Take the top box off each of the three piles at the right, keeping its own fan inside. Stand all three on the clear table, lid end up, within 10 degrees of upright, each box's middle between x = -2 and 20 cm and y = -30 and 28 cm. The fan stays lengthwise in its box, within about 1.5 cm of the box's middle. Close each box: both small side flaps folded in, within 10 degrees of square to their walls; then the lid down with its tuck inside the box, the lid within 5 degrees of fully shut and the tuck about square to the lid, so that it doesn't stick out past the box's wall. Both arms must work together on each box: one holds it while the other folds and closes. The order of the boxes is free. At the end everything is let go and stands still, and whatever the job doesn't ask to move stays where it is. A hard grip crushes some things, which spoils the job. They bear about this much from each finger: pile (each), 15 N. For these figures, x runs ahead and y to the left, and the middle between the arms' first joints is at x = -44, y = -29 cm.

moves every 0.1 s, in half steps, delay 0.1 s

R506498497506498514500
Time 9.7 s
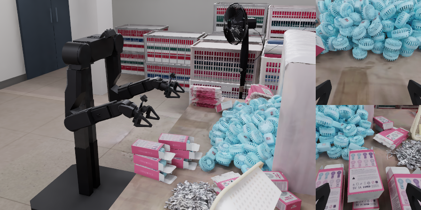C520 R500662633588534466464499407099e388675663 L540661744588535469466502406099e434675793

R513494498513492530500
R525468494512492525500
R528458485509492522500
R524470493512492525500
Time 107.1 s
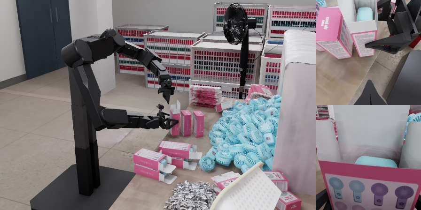C520 R529689711593501537537501407079e437657642 L519675739514572433402500479000e486614840

R504496499
hold
hold
L508496472511500503500
L518492445524500507500
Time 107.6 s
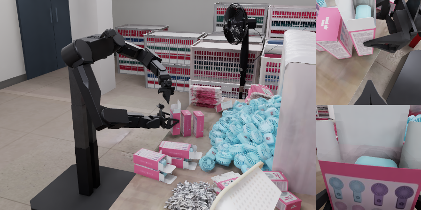C520 R529688711593501537537501407079e438657641 L519676740515575436402500478000e487615839

L520476416514502505500
L521480415517502505500
L522496432530500509500
L530492440531498508500
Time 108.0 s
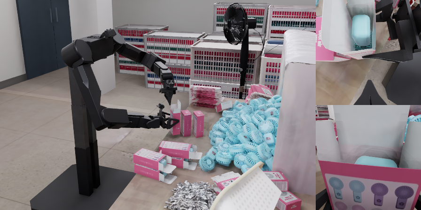C520 R529688711593501537537501407079e438657641 L521674728511586451402500479000e496619827

L522486440527500507500
L516484460516500504500
L514482469
L512478473506498503500
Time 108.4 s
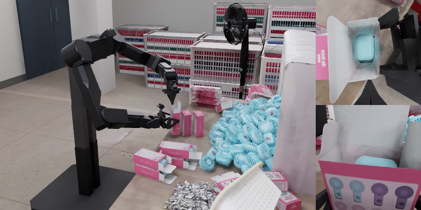C520 R529688711593501537537501407079e438657641 L524671719508594465402501480000e505619812

L514472469510498504500
L519470440510500504500
L523476428513500504500e545466410
L520486436510498504500e541460420
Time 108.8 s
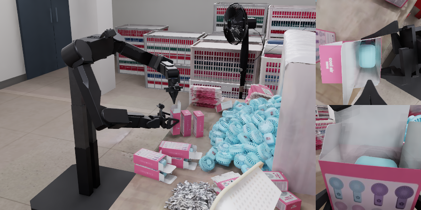C520 R529688711593501537537501407079e438657641 L526666713505596473402500479000e509617804

L526494442508498500500
L523508436509498503500
L520512442507498504500
L513518446e517474436
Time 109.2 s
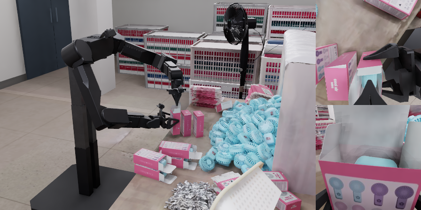C520 R529688711593501537537501407079e438657641 L529665701505598479402500480000e515612790

L518526459e513472449
L518538490507496498500
L507542504
L493534527499498501500
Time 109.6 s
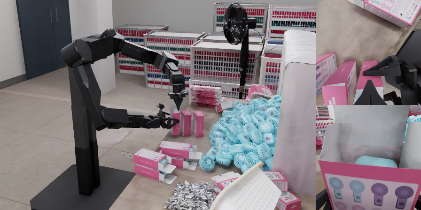C520 R529688711593501537537501407079e438657641 L531670695504598480402500479000e517610783

L489532548
L488526558499500501500e492500557
L488520547494500500500e492496548
L485516527
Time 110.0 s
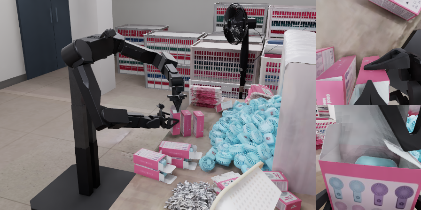C520 R529688712593501537537501407079e438657641 L530675703505597477402500478000e515611789

L487516513
L489508503
L489498503
L489460506
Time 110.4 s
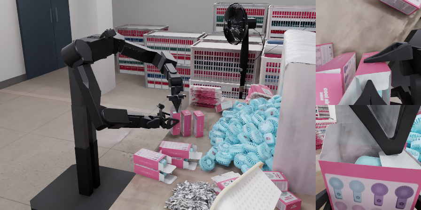C520 R529688712593501537537501407079e438657641 L530676705505597476402500479000e515610793

L492422509
L503396517
L516384524490502496500
L536432538487500496500
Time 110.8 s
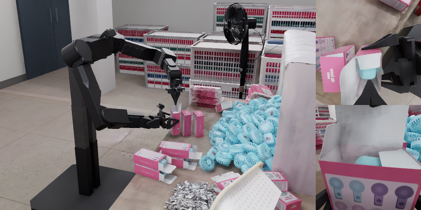C520 R529688712593501537537501407079e438657641 L528663709504597477402499479000e515605798

L553476543487498496500e488472550
L544500532493496499500e493480527
L537522531497494500500
L527536524492496500500
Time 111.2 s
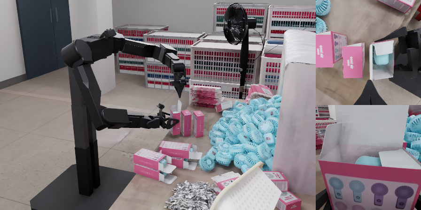C520 R529688712593501537537501407079e438657641 L535658716506595469402500481000e513600806

L520534522496494501500
L505532524503494503500
L495516511
L482510505
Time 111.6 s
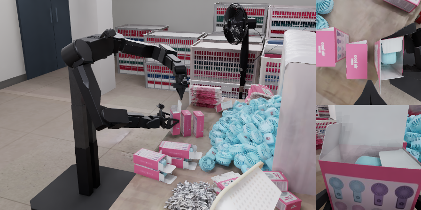C520 R529688712593501537537501407079e438657641 L537662719507594466402499479000e512601809

L472508500
L466506495
L474504495
L482506499
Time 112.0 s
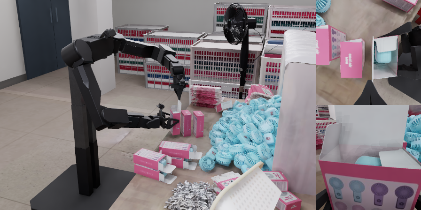C520 R529688712593501537537501407079e438657641 L533662719507594466402499479000e511602810

L483506497
L480506497
L479506496
L479506496
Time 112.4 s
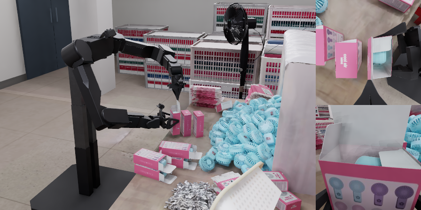C520 R529688712593501537537501407079e438657641 L530662718507594466402500479000e511603810

L484506499
L489504500
L494504500
L496504501
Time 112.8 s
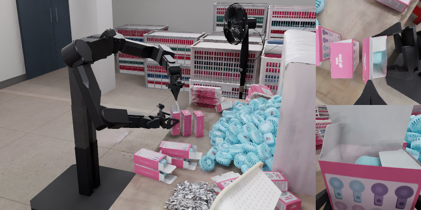C520 R529688712593501537537501407079e438657641 L529662718507594466402499479000e511603810

L496506501
L497506500
L497504500
hold
hold
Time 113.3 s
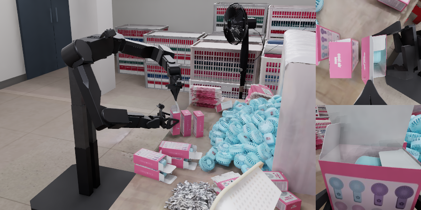C520 R529688712593501537537501407079e438657641 L528663718506594466402499479000e511603810

hold
L493500499
L487496499
L480498497
L480500497
L482506499
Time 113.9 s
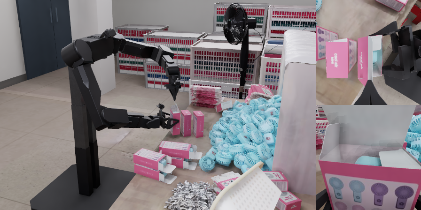C520 R529688712593501537537501407078e438657641 L526663717507594466402499479000e511604810

L484510499
L486518500
L487522502
L492526500
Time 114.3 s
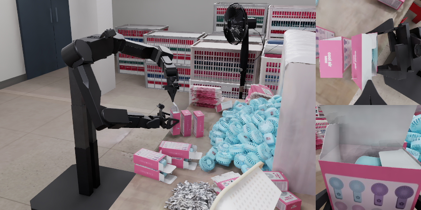C520 R529688712593501537537501407078e438657641 L524665718507594467402499479000e511605810

L496524499
L501524501
L507522501
L508500500
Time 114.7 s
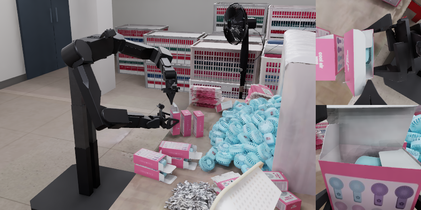C520 R529688712593501537537501407078e438657641 L522669718506594466402499480000e510607810

L508478500
L514472497
L520474494
L528486491
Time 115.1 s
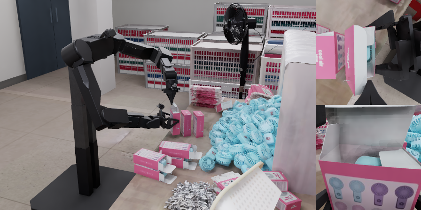C520 R529688712593501537537501407078e438657641 L523669719506594468402499480000e510607810

L532500492
L530528495
L518548490
L505548489e497538483
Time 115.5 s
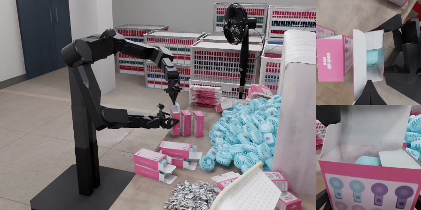C520 R529688712593501537537501407078e438657641 L526670718507594466402500479000e510607810

L496548496e496536487
L501518493
L507498493
R500496503 L500470489
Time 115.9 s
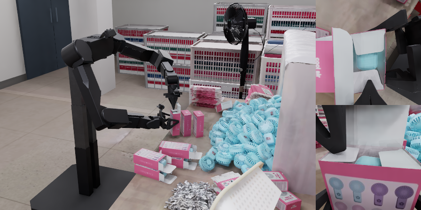C520 R529689711593502537537500407079e438657641 L525676717506594467402499479000e510611808

R500496503 L494444483
R500496503 L497418480
L507398473494502497500
L511428477494502494500
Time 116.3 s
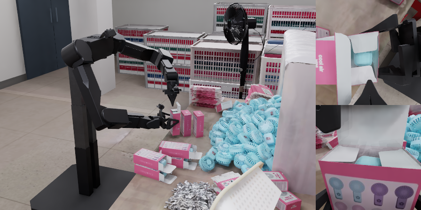C520 R529689711593501537537500407079e438657641 L524668716505595469402498478000e511609808

L505468486496502496500
L497492492
L498494493
L498492493
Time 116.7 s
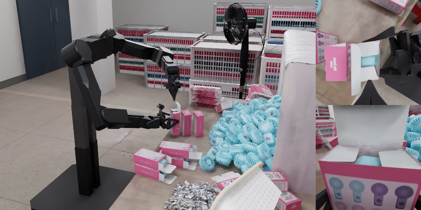C520 R529689711593501537537500407079e438657641 L526662715507594467402500478000e512606808

L498494493
L498494493
L499496496
L500498497
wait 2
L527496504494498500500
L554492508490498499500
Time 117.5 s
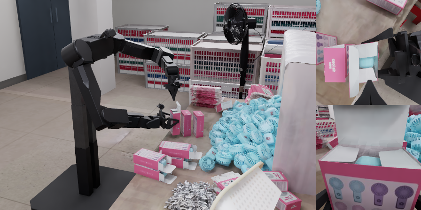C520 R529688712593501537537500407079e438657641 L525661714506594466402499480000e512606807

L578506517491492497500
L581518520493490496500
L548532522497490497500
L519540518499492499500
